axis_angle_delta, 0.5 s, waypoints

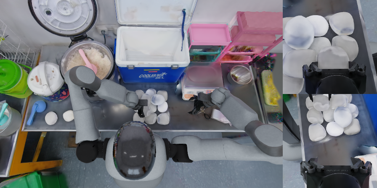R 294 -357 184, 7 33 -94, 98 -18 1, 93. L 287 -56 55, -2 -34 -94, -100 8 0, 81. Camera -12 -14 1308, 33 -1 -94, 1 -100 1

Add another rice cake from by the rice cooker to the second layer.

right rotation: 0.61 -0.16 0.78 0.1; gripper: 9.2
left position: -0.1 0.1 2.0; rotation: -0.05 -0.04 -1.00 0.5; gripper: 9.6
